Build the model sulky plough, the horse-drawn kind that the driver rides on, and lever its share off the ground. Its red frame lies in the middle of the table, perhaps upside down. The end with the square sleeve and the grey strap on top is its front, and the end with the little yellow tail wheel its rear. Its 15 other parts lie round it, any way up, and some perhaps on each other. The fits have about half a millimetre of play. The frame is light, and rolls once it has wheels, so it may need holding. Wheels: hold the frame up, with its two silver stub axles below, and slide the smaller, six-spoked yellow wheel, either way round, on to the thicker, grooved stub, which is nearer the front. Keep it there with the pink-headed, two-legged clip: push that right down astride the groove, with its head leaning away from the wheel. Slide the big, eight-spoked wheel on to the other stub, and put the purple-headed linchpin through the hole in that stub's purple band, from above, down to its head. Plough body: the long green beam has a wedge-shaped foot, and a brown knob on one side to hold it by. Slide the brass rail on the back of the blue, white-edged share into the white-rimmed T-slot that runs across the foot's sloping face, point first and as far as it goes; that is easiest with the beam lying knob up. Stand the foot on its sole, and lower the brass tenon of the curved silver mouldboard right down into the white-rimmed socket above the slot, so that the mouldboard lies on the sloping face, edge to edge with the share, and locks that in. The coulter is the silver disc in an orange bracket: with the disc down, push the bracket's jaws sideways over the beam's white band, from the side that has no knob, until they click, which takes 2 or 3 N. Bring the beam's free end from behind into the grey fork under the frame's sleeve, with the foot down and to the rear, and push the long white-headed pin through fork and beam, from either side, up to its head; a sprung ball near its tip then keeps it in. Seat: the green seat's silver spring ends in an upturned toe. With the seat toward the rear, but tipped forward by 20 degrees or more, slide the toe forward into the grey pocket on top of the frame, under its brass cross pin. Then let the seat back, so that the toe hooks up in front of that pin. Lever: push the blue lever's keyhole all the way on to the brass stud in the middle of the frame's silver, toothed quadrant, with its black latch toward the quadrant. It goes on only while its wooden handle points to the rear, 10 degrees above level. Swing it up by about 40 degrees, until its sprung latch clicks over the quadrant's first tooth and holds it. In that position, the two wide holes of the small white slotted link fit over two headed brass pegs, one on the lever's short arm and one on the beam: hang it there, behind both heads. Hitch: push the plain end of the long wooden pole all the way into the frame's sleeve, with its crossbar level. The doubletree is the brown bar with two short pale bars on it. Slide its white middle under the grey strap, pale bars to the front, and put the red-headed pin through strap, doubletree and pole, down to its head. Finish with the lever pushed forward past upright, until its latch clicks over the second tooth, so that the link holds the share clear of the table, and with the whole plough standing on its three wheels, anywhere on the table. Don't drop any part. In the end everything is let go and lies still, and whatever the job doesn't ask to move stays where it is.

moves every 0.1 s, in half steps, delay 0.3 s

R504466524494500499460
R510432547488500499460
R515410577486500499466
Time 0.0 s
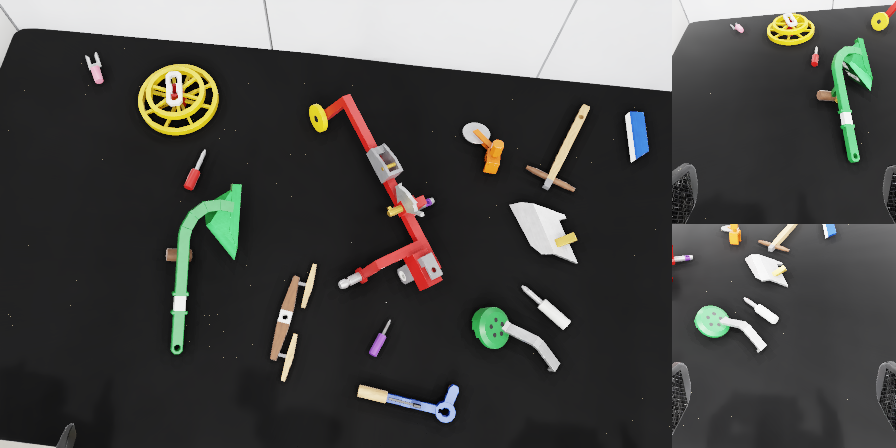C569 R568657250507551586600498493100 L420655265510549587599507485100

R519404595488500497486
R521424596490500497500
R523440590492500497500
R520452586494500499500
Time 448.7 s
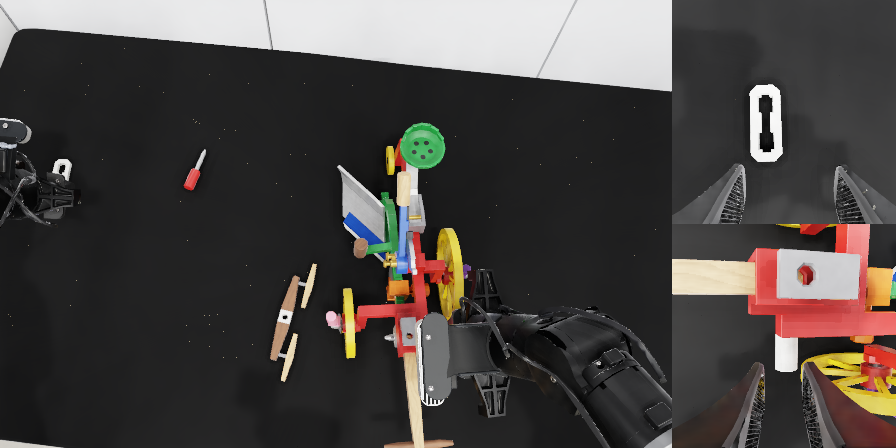C569 R527679288473593524494474596019 L401691341506588548600498492047

L491496509506498503500
L493496509504498504500
L493494511504498504500
L493494511504498504500
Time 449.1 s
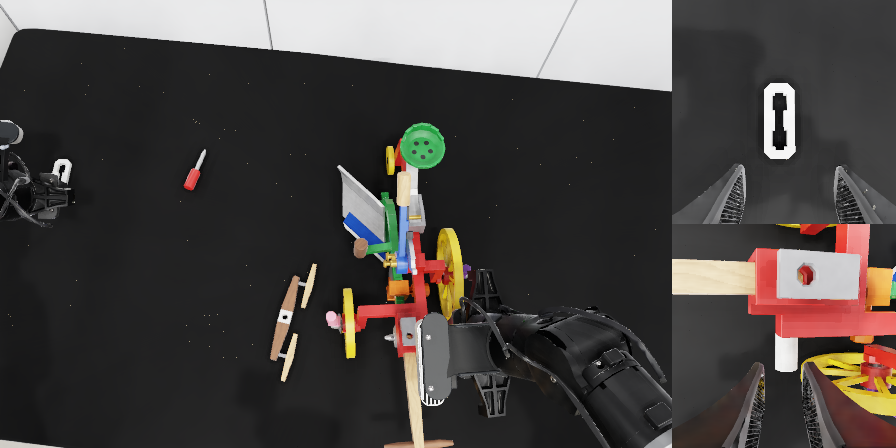C569 R527679288473593524494474596019 L399691340504587548600498494047

L495494511
L497496508
L501496506
L500498504
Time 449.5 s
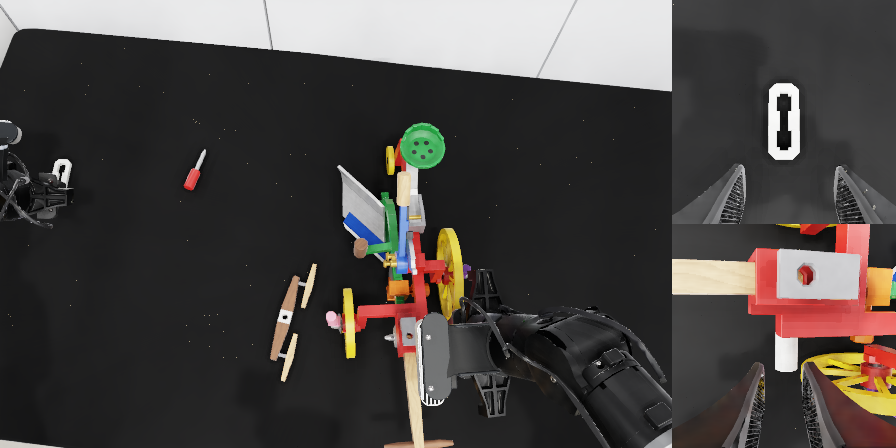C569 R527679288473593524494474596019 L399691340503587549600499495047

hold
hold
L501516510
L501530516
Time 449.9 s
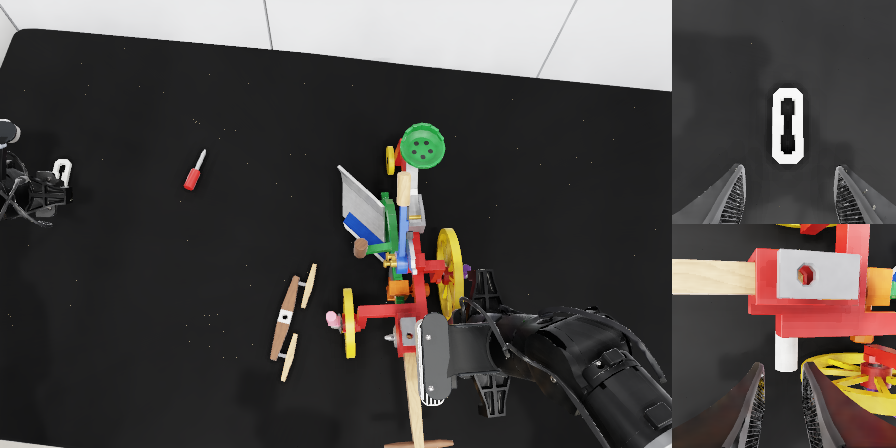C569 R527679288473593524494474596019 L398690341502587550600500496047

L502538518
L503530512
L505524512
L505522512
L507522511
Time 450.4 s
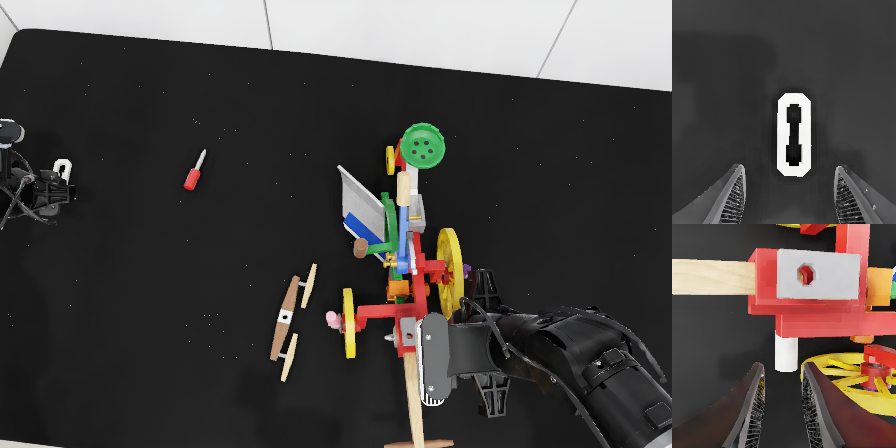C569 R527679288473593524494474596019 L397694343501587550600501497047

L507520509
L507518509
L505518510
L505520512
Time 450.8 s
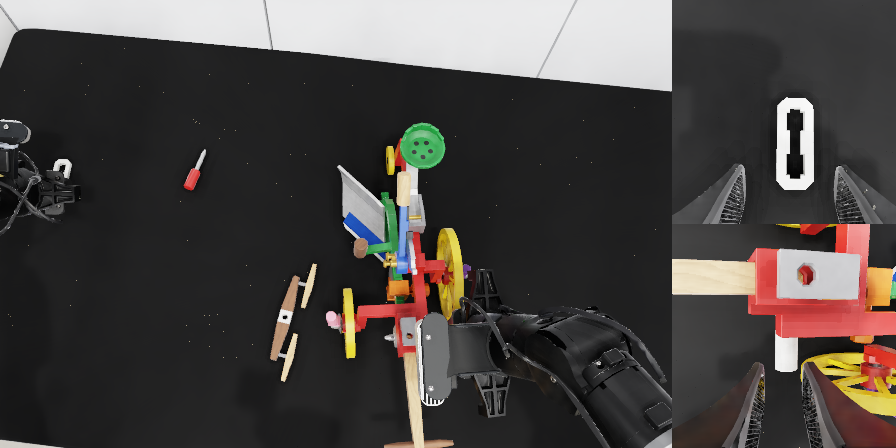C569 R527679288473593524494474596019 L397697345501586550600501497047

L505516508
L507510505
L506506501
L506504501
